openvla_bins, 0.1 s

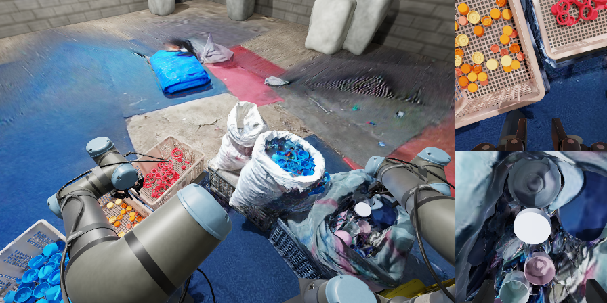R 690 226 894, -2 67 74, 88 36 -31, 87. L -407 190 866, 1 66 75, 76 -49 42, 28. Camera 1606, 1 -67 -74

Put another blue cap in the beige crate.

128 128 128 128 128 128 255 150 121 132 129 130 130 81
